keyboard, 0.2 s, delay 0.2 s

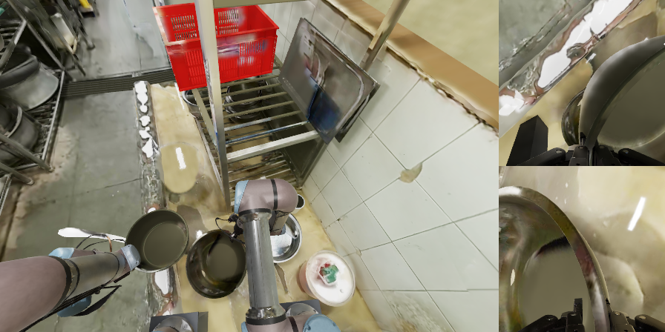R -43 1329 279, -32 89 -32, 63 45 64, 23. L -437 972 90, 39 92 4, 38 -20 90, 4. Camera 1432, 4 85 53, 100 -4 0

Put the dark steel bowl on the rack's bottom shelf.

R> x23 L> x4
